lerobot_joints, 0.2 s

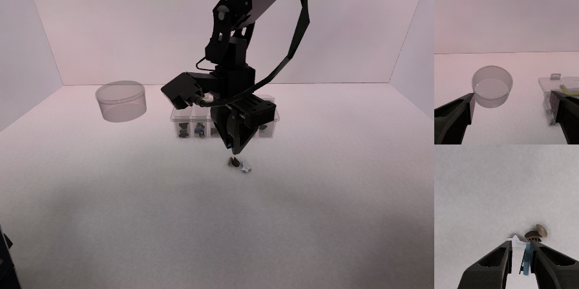R joints 46 23 20 -2 47 -73, 265 -11 78, 0 0 -100, 84 54 0, 14. L joints -5 -55 61 -5 19 0, 270 268 335, 90 -12 -42, -9 -99 10, 69. Camera -101 11 337, 81 1 -59, 1 -100 -1
{"right_j1.pos": 45.9, "right_j2.pos": 23.0, "right_j3.pos": 20.0, "right_j4.pos": -2.2, "right_j5.pos": 46.8, "right_j6.pos": -73.0, "right_grip.pos": 20, "left_j1.pos": -5.0, "left_j2.pos": -55.2, "left_j3.pos": 60.6, "left_j4.pos": -5.0, "left_j5.pos": 19.2, "left_j6.pos": -0.2, "left_grip.pos": 100}

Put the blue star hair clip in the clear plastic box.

{"right_j1.pos": 45.8, "right_j2.pos": 23.4, "right_j3.pos": 19.2, "right_j4.pos": -2.0, "right_j5.pos": 47.1, "right_j6.pos": -72.9, "right_grip.pos": 10, "left_j1.pos": -5.0, "left_j2.pos": -55.2, "left_j3.pos": 60.6, "left_j4.pos": -5.0, "left_j5.pos": 19.2, "left_j6.pos": -0.2, "left_grip.pos": 100}
